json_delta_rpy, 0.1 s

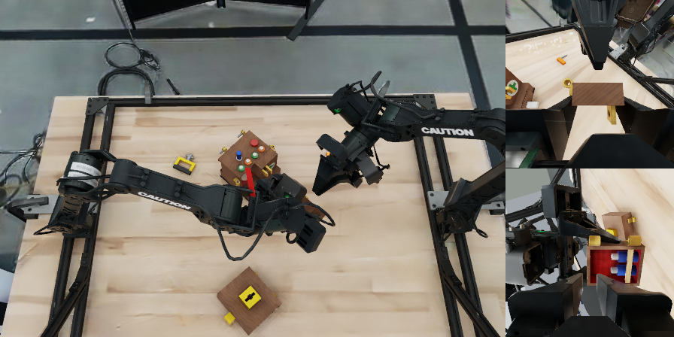R 24 -114 195, -69 66 -29, 0 -41 -91, 14. L -12 -91 155, 34 -69 -64, -72 -63 30, 52. Camera -309 19 1022, 42 1 -91, -1 -100 -1

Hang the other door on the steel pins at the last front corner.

{"right": {"position": {"x": -0.2, "y": 0.2, "z": 0.3}}, "left": {"position": {"x": 2.6, "y": 5.5, "z": -3.5}, "rotation": {"roll": 1.1, "pitch": 0.6, "yaw": 2.0}, "grip": 0.15}}
